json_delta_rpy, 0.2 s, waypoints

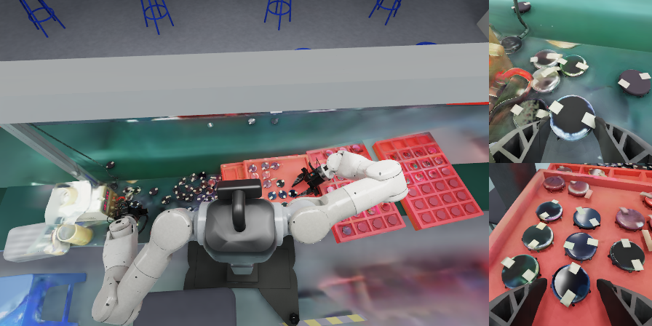R 237 -282 101, -22 67 -71, 95 30 -1, 51. L 218 521 45, 69 15 -71, 21 -98 -1, 38. Camera -195 0 1253, 46 -3 -89, -6 -100 0

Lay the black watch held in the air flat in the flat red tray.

{"right": {"position": {"x": 9.1, "y": 22.2, "z": 25.7}, "rotation": {"roll": 0.2, "pitch": -0.3, "yaw": 0.0}, "grip": 0.63}, "left": {"position": {"x": 8.7, "y": -21.8, "z": 40.6}, "rotation": {"roll": 0.6, "pitch": -1.1, "yaw": -5.0}, "grip": 0.00}}
